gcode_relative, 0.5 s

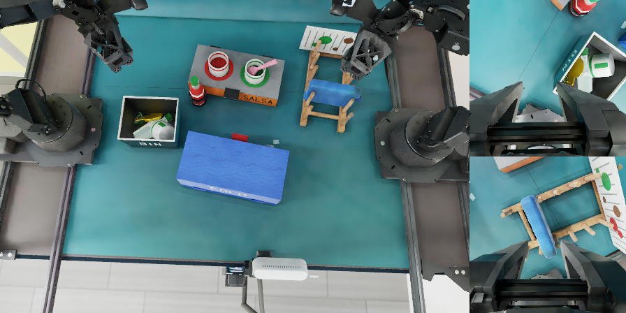R 132 -239 205, 13 22 -97, 87 -50 0, 39. L 126 260 205, 13 -22 -97, -85 -53 1, 39. Camera -277 6 836, 27 0 -96, 4 -100 1

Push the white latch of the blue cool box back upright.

T1 G91 G1 X0.0 Y0.0 Z0.0 A0.0 B0.0 C0.0 S39.6
T2 G91 G1 X-0.1 Y0.4 Z-0.6 A0.2 B0.1 C0.0 S40.0
